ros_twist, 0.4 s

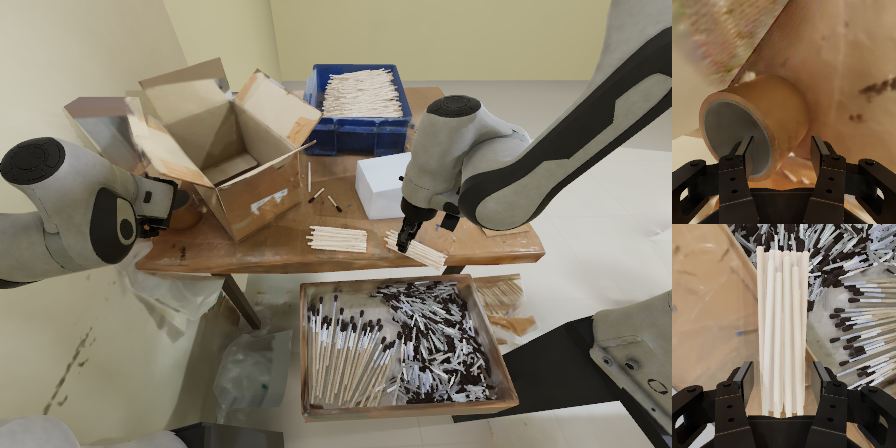R 318 -103 41, -1 0 -100, -71 70 0, 46. L 503 455 72, 50 2 -87, -83 30 -47, 46. Camera -5 150 561, 61 -15 -78, -23 -97 0

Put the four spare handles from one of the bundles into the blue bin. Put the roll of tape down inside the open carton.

right_twist: {linear: {x: 0.000, y: 0.000, z: 0.000}, angular: {x: 0.00, y: 0.00, z: 0.00}}
right_gripper: {position: 0.046}
left_twist: {linear: {x: 0.000, y: 0.000, z: 0.001}, angular: {x: 0.00, y: 0.00, z: 0.00}}
left_gripper: {position: 0.046}
